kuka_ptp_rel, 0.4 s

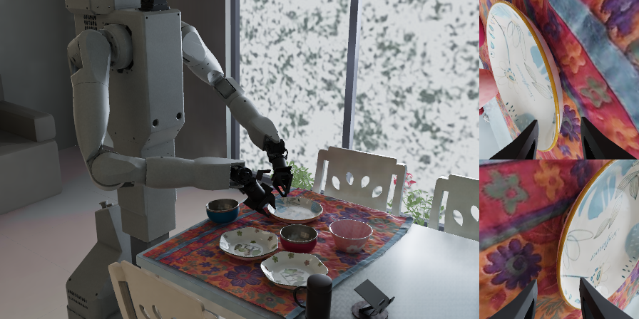R joints -29 -22 60 86 56 19 48, 526 112 47, 20 56 -81, 28 76 59, 36. L joints -15 51 -18 -101 -54 -17 19, 471 293 41, 58 -48 -66, -50 42 -76, 36. Torso joints -215. Base. Head 0 56. Camera 1579 -1377 908, -59 73 -34, 78 63 0

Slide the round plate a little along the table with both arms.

R: PTP_REL {A1 -0.54, A2 2.49, A3 0.93, A4 -4.37, A5 1.53, A6 0.70, A7 -2.23}
R: GRIP(0.0)
L: PTP_REL {A1 3.60, A2 -2.74, A3 -2.26, A4 3.12, A5 -2.24, A6 -0.71, A7 0.19}
L: GRIP(0.0)
